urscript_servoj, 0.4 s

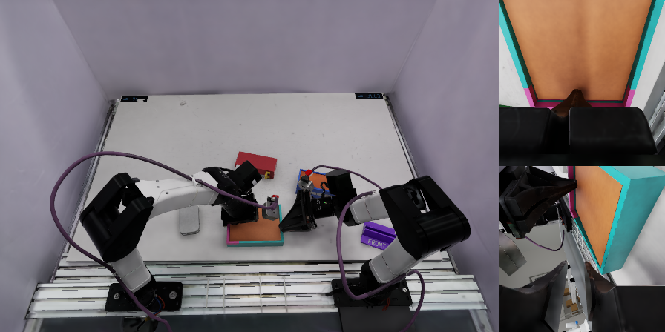R joints 17 90 21 21 -64 44, 174 -80 70, 2 94 -33, 1 -33 -94, 22. L joints -50 98 60 -39 10 40, 201 58 36, 2 -27 -96, -100 1 -2, 0. Camera -172 7 881, 56 1 -83, -2 -100 -2
servoj([0.2976, 1.5765, 0.3687, 0.3704, -1.1198, 0.7657]) # right
rq_move(189) # right
servoj([-0.8643, 1.7139, 1.0529, -0.6872, 0.1661, 0.6928]) # left
rq_move(255) # left

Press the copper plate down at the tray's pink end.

servoj([0.3610, 1.6445, 0.3449, 0.5496, -1.0630, 0.8788]) # right
rq_move(188) # right
servoj([-0.8650, 1.7577, 1.0559, -0.6766, 0.1679, 0.6915]) # left
